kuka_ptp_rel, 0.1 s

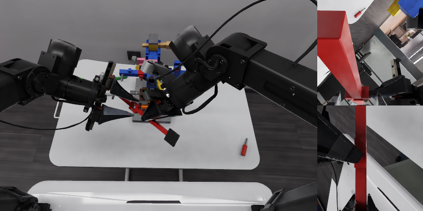R joints 41 93 81 -56 -39 23, 206 14 266, -21 67 -71, 33 -64 -70, 10. L joints -20 80 55 -34 58 -75, 238 54 258, -6 -89 -45, 65 -38 66, 38. Camera 0 -1 700, 48 -2 -88, 1 -100 3

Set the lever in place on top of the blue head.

R: GRIP(0.0)
L: PTP_REL {A1 -0.18, A2 0.01, A3 -0.07, A4 0.31, A5 -0.09, A6 -0.27}
L: GRIP(37.2)
